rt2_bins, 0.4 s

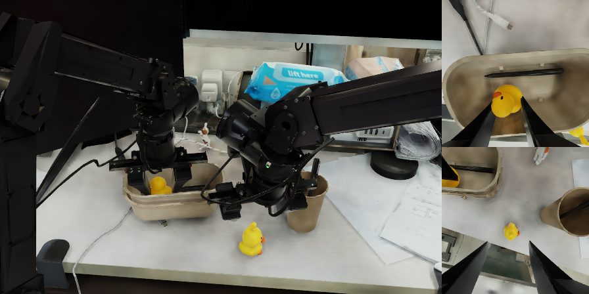R 237 -15 95, 37 12 -92, 28 -96 -2, 64. L 328 157 59, 11 3 -99, 20 -98 0, 38. Camera -342 14 610, 83 4 -55, 5 -100 0

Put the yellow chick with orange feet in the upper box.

0 127 130 125 128 131 123 67 128 128 128 129 129 128 96
